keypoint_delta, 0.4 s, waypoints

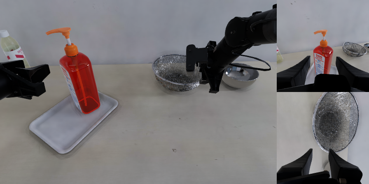R 208 339 464, -7 87 48, 14 -47 87, 38. L -236 201 315, 27 19 94, 96 0 -27, 61. Camera 457, -1 66 75, 100 2 0

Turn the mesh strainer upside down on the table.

R476494481512502500474493505 L500498499504500499495500501
